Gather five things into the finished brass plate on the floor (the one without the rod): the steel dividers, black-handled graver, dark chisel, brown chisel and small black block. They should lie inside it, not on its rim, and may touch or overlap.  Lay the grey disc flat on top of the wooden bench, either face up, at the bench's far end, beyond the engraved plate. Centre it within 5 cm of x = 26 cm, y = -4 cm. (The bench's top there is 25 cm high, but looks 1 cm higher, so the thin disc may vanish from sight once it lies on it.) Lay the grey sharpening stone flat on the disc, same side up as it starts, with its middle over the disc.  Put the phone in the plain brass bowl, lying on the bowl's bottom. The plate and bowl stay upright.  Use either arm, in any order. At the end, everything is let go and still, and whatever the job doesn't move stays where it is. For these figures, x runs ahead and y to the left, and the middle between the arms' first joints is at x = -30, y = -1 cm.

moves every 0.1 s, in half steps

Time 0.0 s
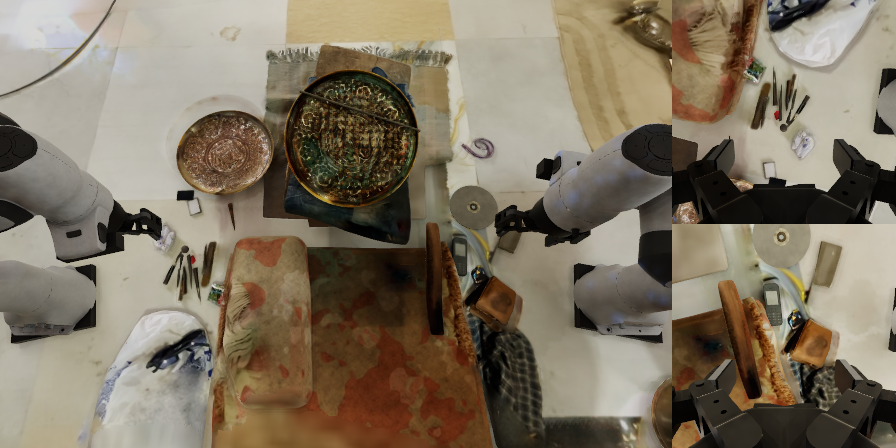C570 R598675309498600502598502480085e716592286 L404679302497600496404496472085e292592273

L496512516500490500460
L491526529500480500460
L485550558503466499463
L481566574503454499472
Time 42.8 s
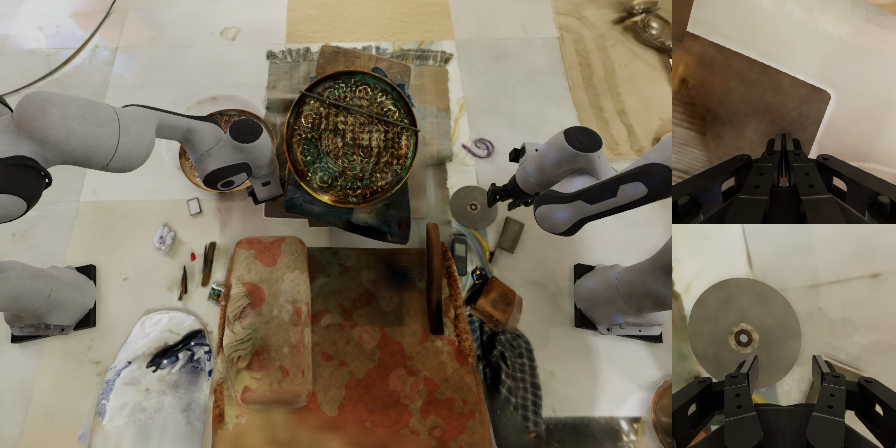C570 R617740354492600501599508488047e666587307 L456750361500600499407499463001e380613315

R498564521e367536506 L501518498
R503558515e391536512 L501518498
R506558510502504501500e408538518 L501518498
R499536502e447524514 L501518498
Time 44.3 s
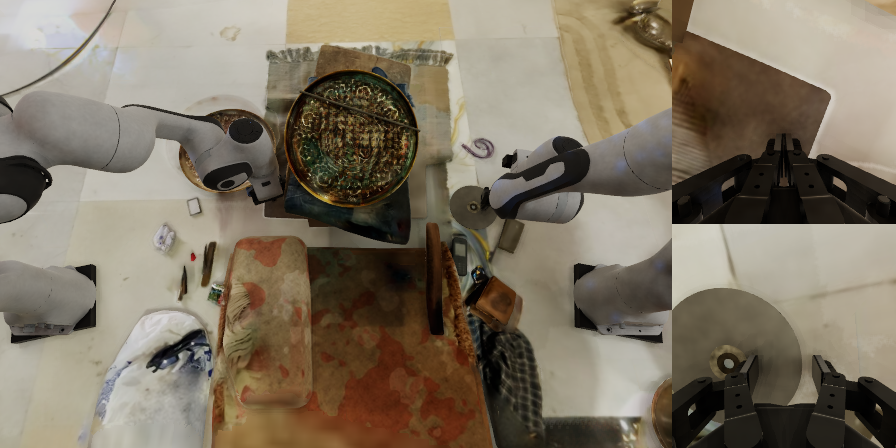C570 R618751357492600501599509486047e647593309 L456750361500600499407499463001e380613315

L501518498
L501518498
L501518498
L501518498
L501518498
L501518498
L501518498
R500502500 L501518498
L501518498
L501518498
R500502500 L501518498
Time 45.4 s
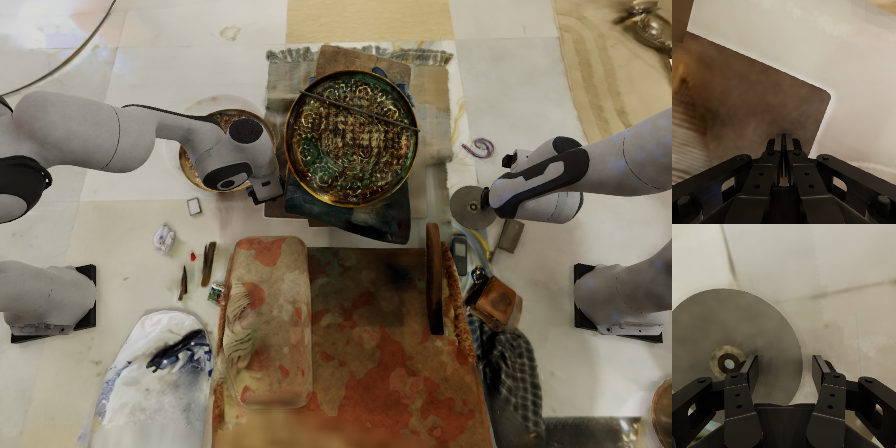C570 R618751357491600501599509486047e646593309 L456750361500600499407499463001e380613315

L501518498
L501518498
L501518498
L501518498
L501518498
L501518498
L501518498
L501518498
R497502501499500497500 L501518498
R494500499498500495500 L501518498
R487500500 L501518498
R482500499 L501518498
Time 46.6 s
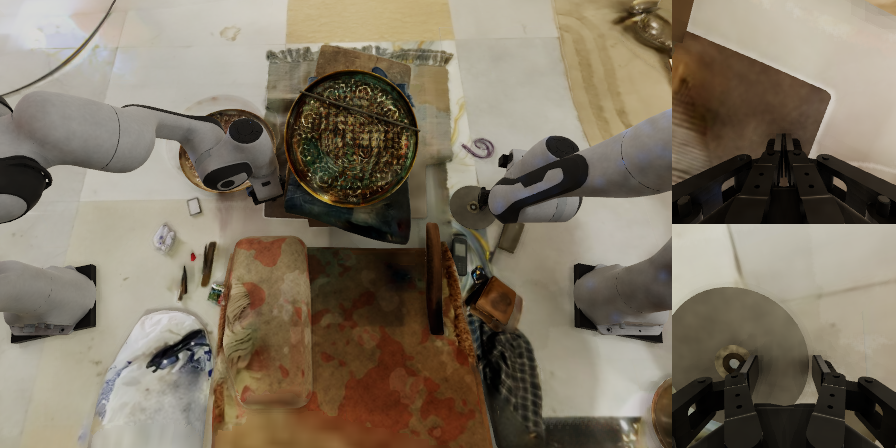C570 R616751357493600501599507486047e645594308 L456750361500600499407499463001e380613315

R482500504 L501518498
R479500505 L501518498
R478500504 L501518498
R478500499 L501518498
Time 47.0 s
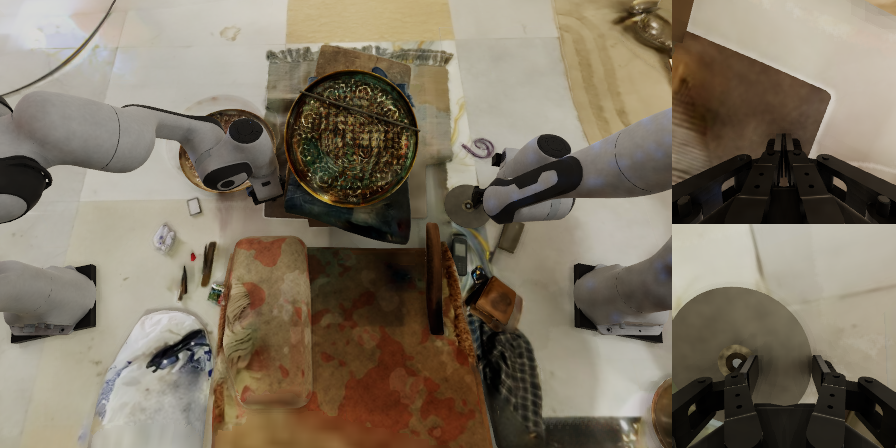C570 R612751357493600501599507486047e644594308 L456750361500600499407499463001e380613315

R481500501 L501518498
R478500502 L501518498
R478500504 L501518498
R478500502 L501518498
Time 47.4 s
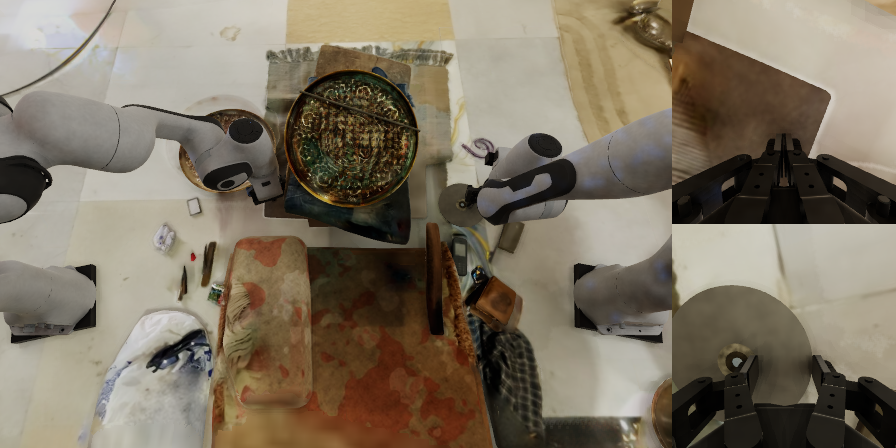C570 R607751358493600501599507486047e642595307 L456750361500600499407499463001e380613315

R478500502 L501518498
R480500503 L501518498
R480500503 L501518498
R480500503 L501518498
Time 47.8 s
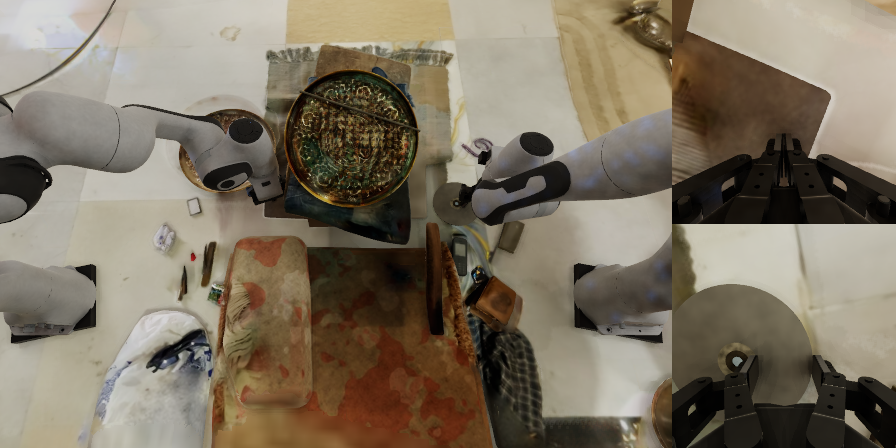C570 R603751359493600501599507486047e640596307 L456750361500600499407499463001e380613315

R480500503 L501518498
R483500502 L501518498
R496498507501500503500 L501518498
R508498511 L501518498
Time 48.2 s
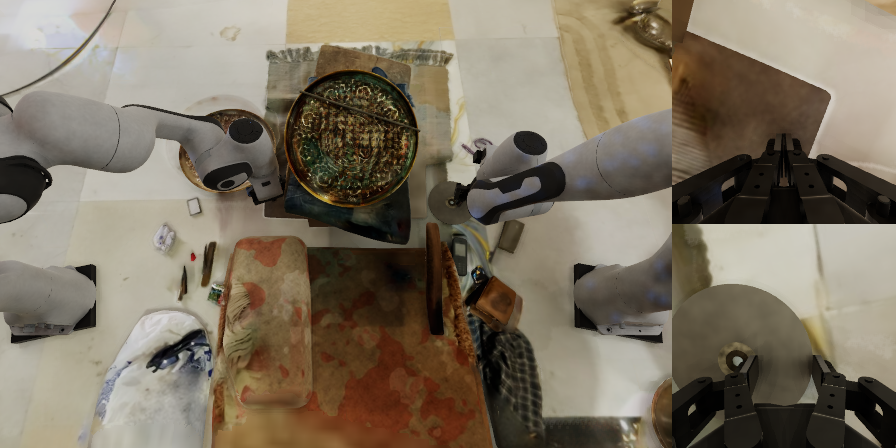C570 R600751359493600501599507486047e639597306 L456750361500600499407499463001e380613315

R511500508 L501518498
R505502503 L501518498
R497502496 L501518498
R497504496 L501518498
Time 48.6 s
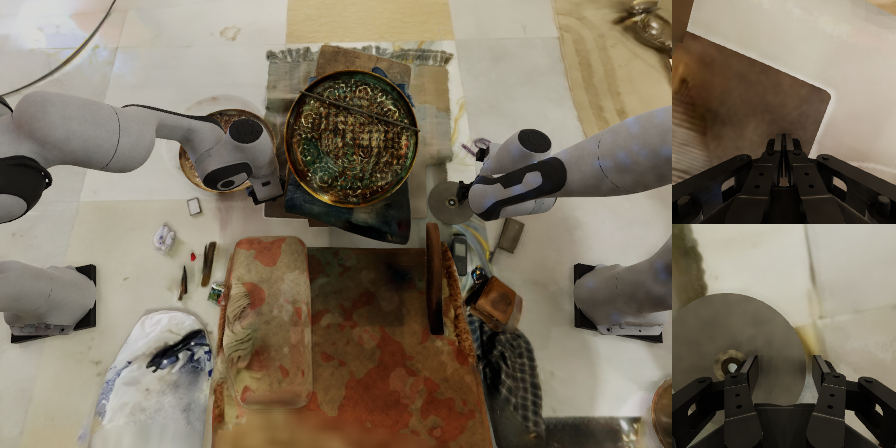C570 R602751361492600501599508486047e639597308 L456750361500600499407499463001e380613315

R497504496 L501518498
R497502496 L501518498
R497502496 L501518498
R497502496 L501518498
R497502496 L501518498
R497502496 L501518498
R497502496 L501518498
R497502496 L501518498
R498500499 L501518498
R498498504 L501518498
R494498503 L501518498
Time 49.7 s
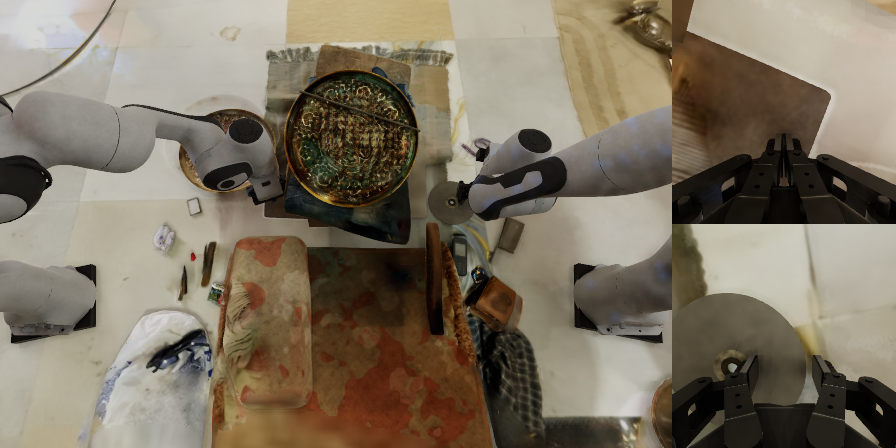C570 R601751361492600501599508486047e639597308 L456750361500600499407499463001e380613315

R489498503 L501518498
R488500501 L501518498
R488500501 L501518498
R488500501 L501518498
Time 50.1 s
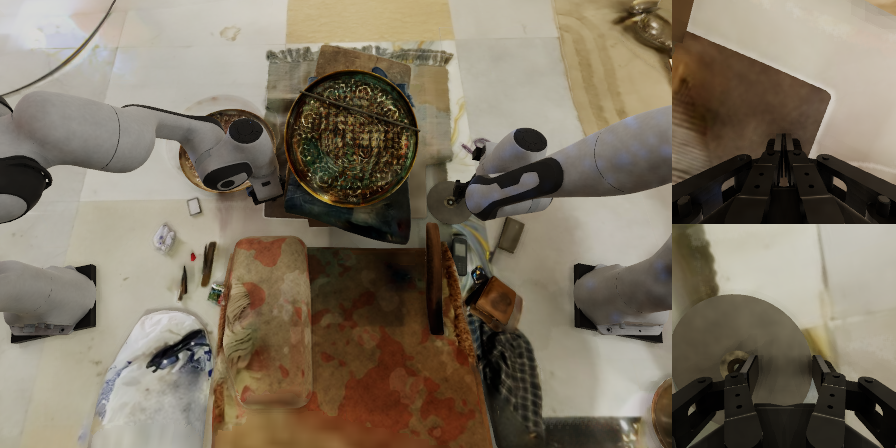C570 R599751361492600501599508486047e638597307 L456750361500600499407499463001e380613315

R488500501 L501518498
R488500501 L501518498
R488500501 L501518498
R488500501 L501518498
R488500501 L501518498
R488500501 L501518498
R488500501 L501518498
R488500501 L501518498
R488500501 L501518498
R486494504500506500500 L501518498
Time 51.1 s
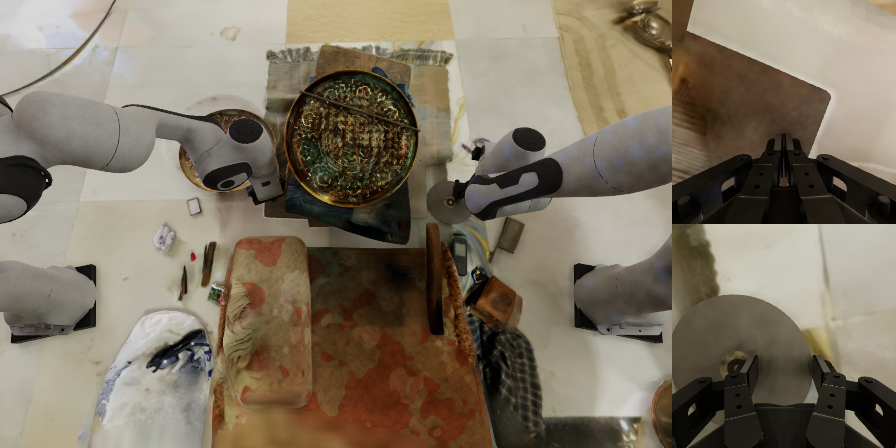C570 R599751362492600501599508485047e638597308 L456750361500600499407499463001e380613315

R483488507501514498500 L501518498
R480484507490514506500 L501518498
R479480505481510515500 L501518498
R481478510469508524500 L503518499
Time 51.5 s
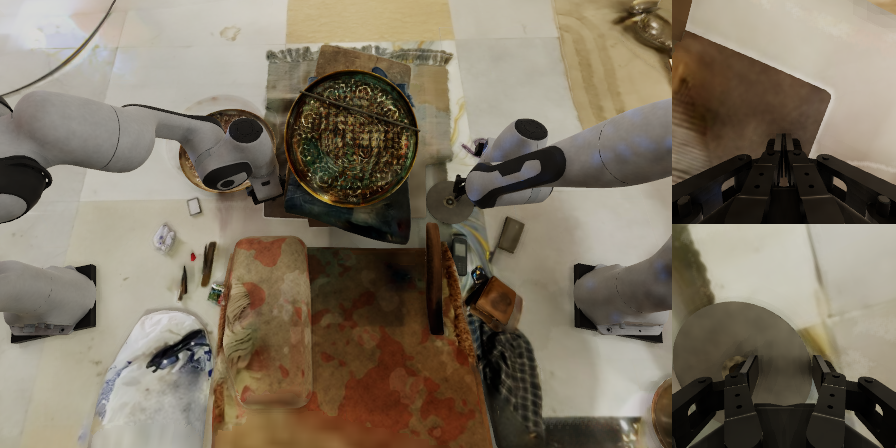C570 R599749363488599492596510475047e640597310 L456750361499600499407499462001e380613315

R481476510467508528500 L504518497
R478484502467504523500 L504518497
R479486500472500521500 L504518497
R475488496478484511500 L504518497
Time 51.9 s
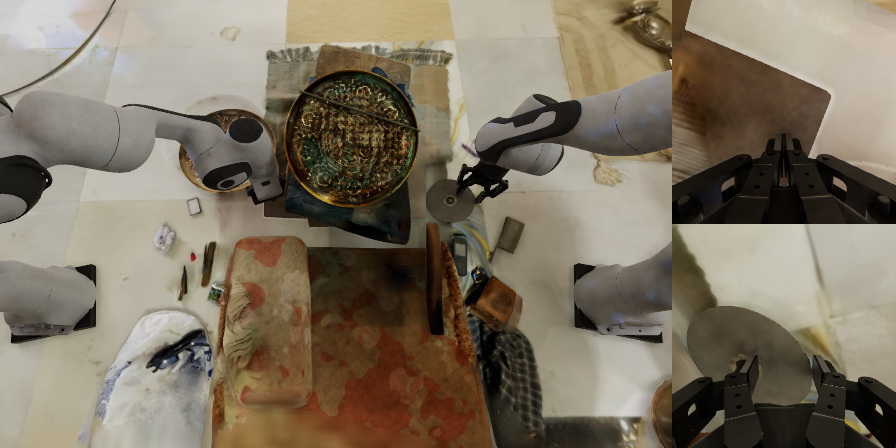C570 R599747363474592471594517472047e644597317 L456750361499600499407499462001e380613315

R474488497485472506500 L504518497
R474488493489466499500 L504518497
R476486489491466500500 L506518497
R480484491495468504500 L506518497
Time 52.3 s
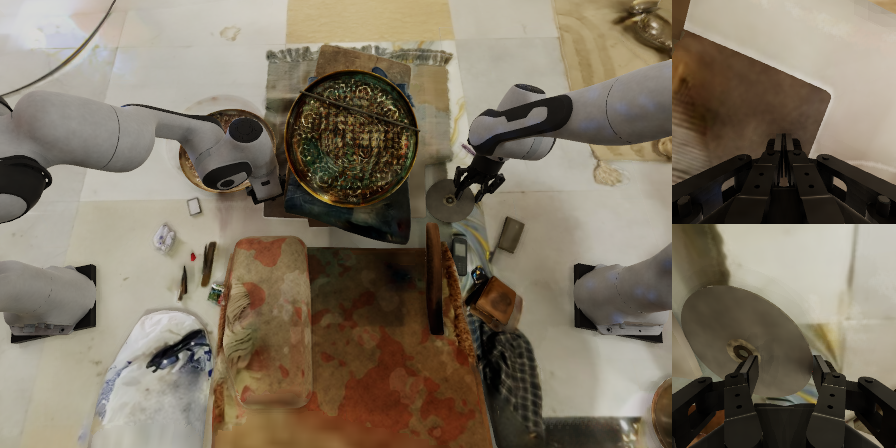C570 R598746362482590459598516492047e642599319 L456750361499600499407499462001e380613315

R481484492500472509500 L506518497
R481484492509486516500 L506518497
R481482492517498523500 L506518497
R483480493524508531500 L506518497
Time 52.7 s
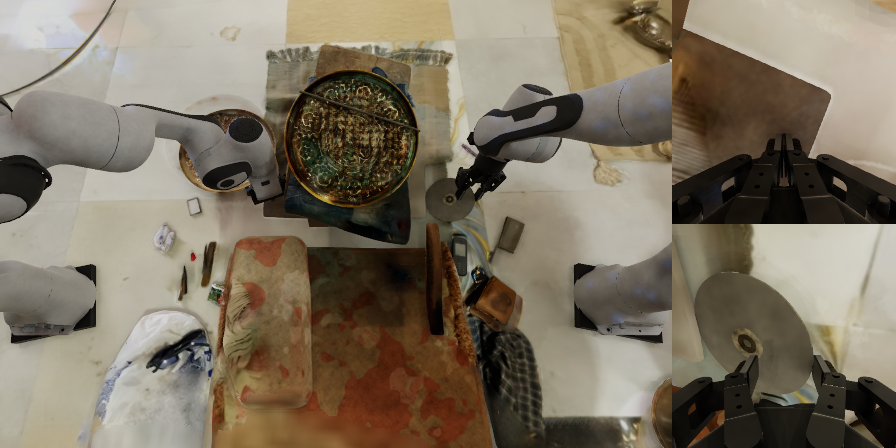C570 R598743362476591465596527506047e646596318 L456750361499600499407499462001e380613315

R484480491525514534500 L506518497
R484482496524518536500 L506518497
R485484494521520536500 L506518497
R492488498519518536500 L506518497
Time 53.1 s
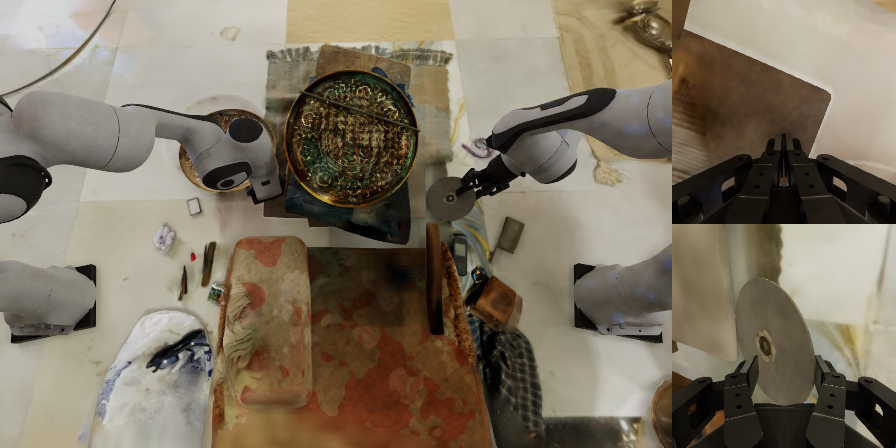C570 R595740361451586484587550500047e653592314 L456750361499600499407499462001e380613315

R503490499519518533500 L506518497
R501490503517516536500 L506518497
R498490499515514540500 L505518496
R500492500508510543500 L505518496
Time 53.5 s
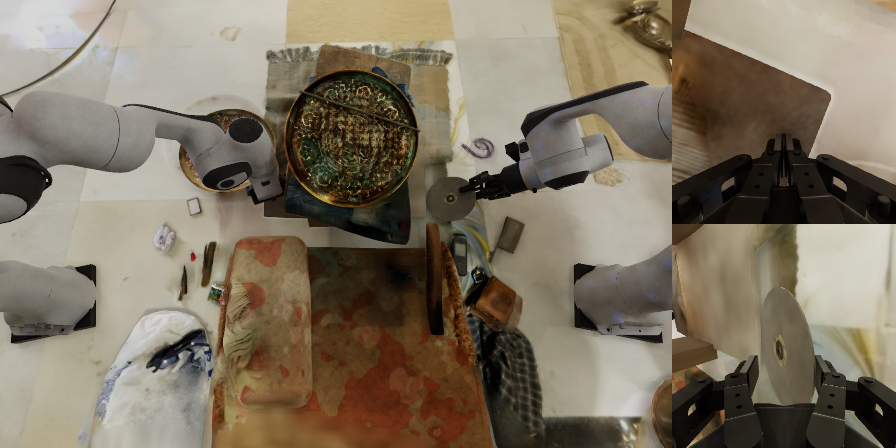C570 R595738361429570500570571497047e655592316 L456750361499600499407499462001e380613315

R503492499503504545500 L505518496
R500492500500502546500 L505518496
R502492501502502547500 L505518496
R499496497502500526460 L505518496
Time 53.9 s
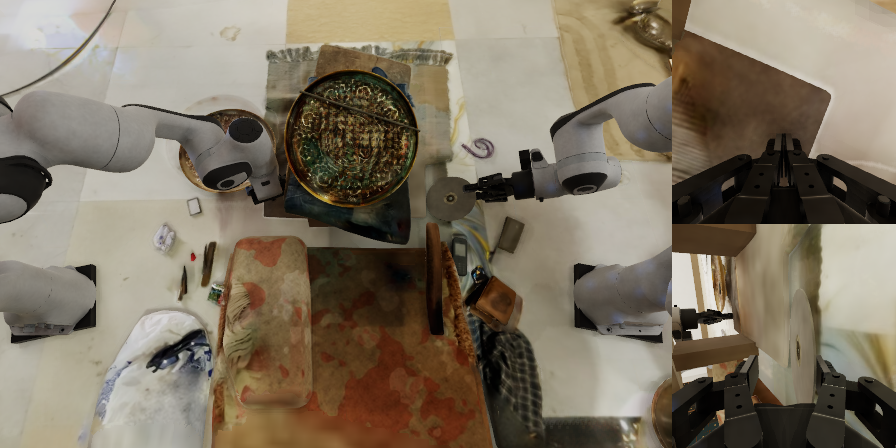C570 R595736362411546502546589497047e654595324 L456750361499600499407499462001e380613315

R501500498501500507460 L505518496
R495494497499498497460 L505518496
R495494497498500499465 L505518496
R502500496498500499474 L505518496
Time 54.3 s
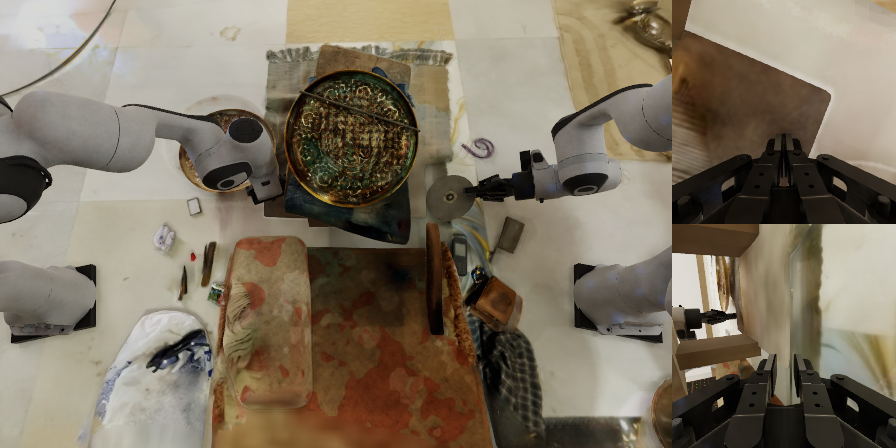C570 R596737362410544503544590497012e653596325 L456750361499600499407499462001e380613315

R499500497500500500484 L505518496
R499498497500500500493 L505518496
R491492500 L505518496
R493494501 L505518496
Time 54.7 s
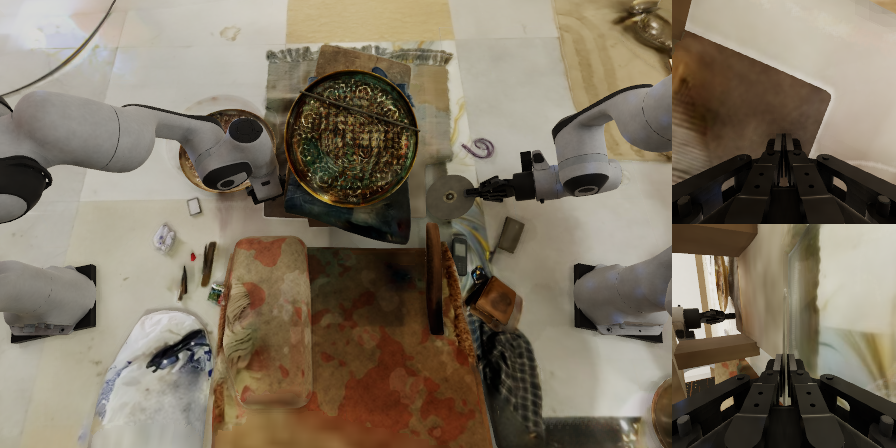C570 R596737362410544503544590498004e653596325 L456750361499600499407499462001e380613315

R496496500 L505518496
L505518496
L505518496
L505518496
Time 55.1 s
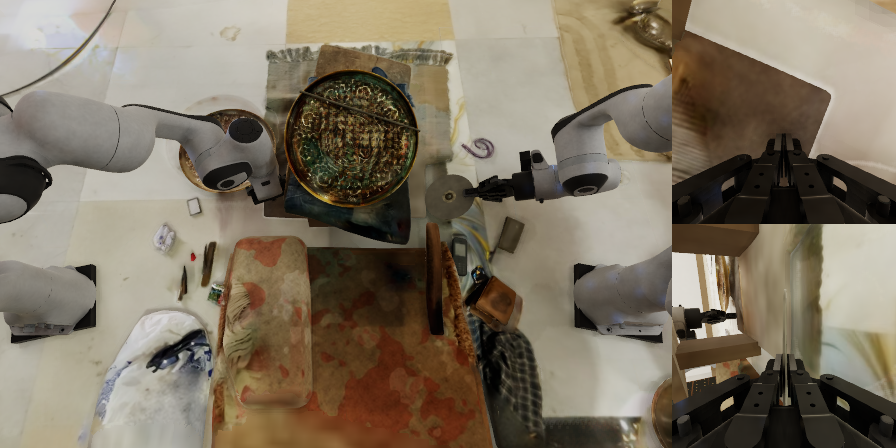C570 R596736361410544503544590497004e653596325 L456750361499600499407499463001e379612314

L505518496
L505518496
L505518496
L502492496
L500468496
L483422482
L464386469
L437398441500500500540
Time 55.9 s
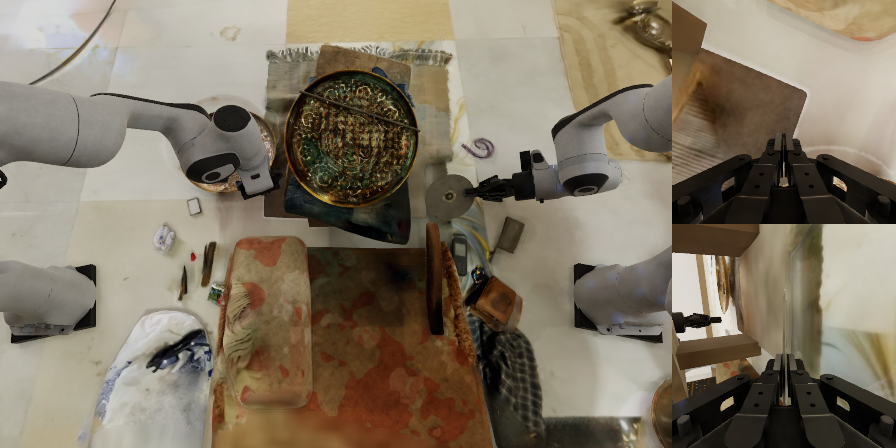C570 R596736362410544503544590497004e653596324 L452733357500600499407499463003e370602308

L421428423500500500540
L411454408500500500540
L412452411501500498540
L412448411501500498540
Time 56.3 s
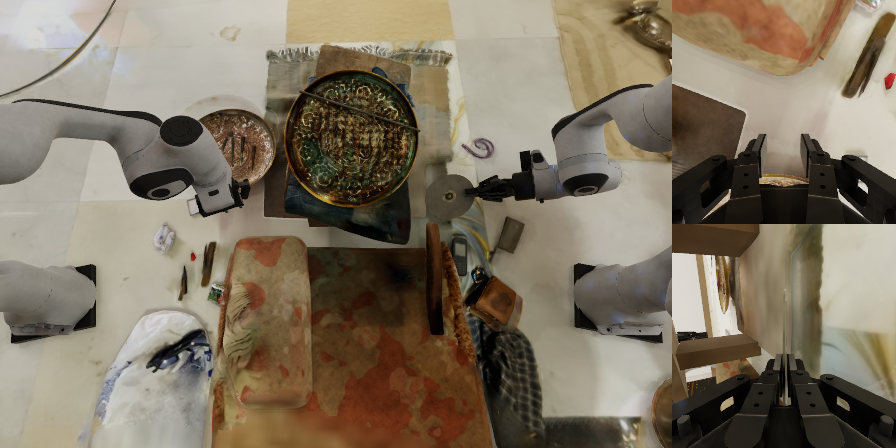C570 R596736362410544503544590497004e653595324 L434721339499600499407499463035e351589295

L412452411501500498540
L418456417500498500540
L426458423502498501537
L447470446502500501528
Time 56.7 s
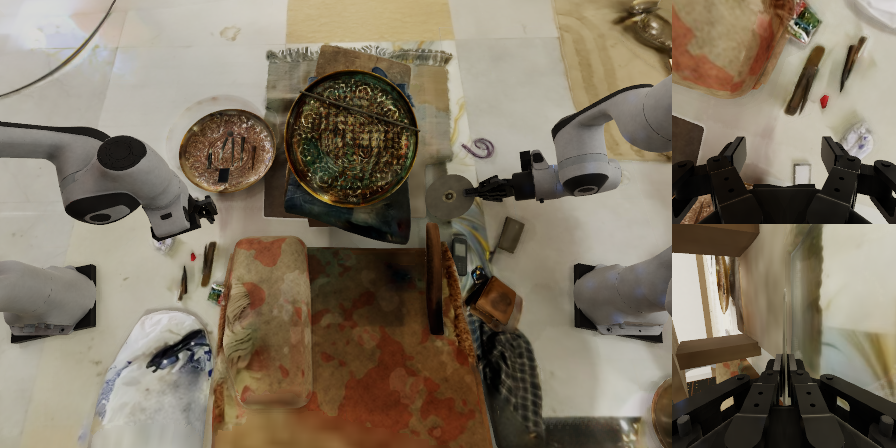C570 R596736362410544503544590497004e653595324 L418712323499600499407499463070e330584283

L465482463501500498519
L487496486500500500511
L496500495
hold
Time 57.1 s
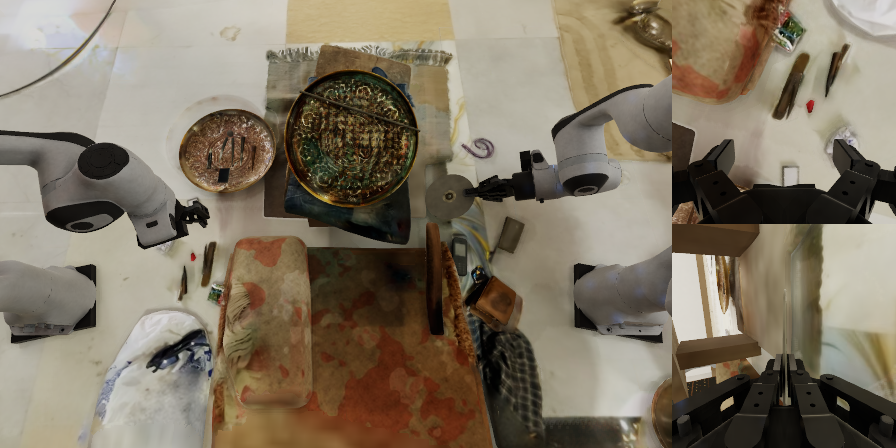C570 R596736362410544503544590497004e653595324 L414710319500600499407499463085e324584279

hold
hold
R504480509
R509458516
R516416538501498498496
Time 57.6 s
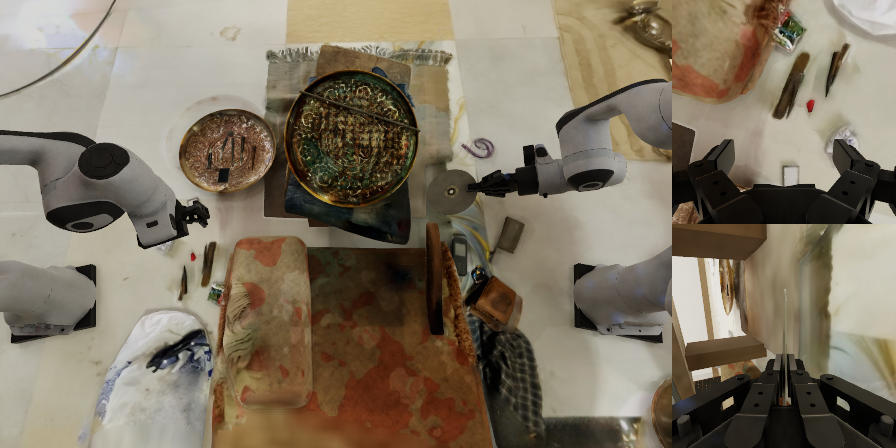C570 R597730364410544502544590498004e659592321 L414710320499600499407499463085e324584279

R517394548
R510384562500498496496
R500390564
R482400570498498495496
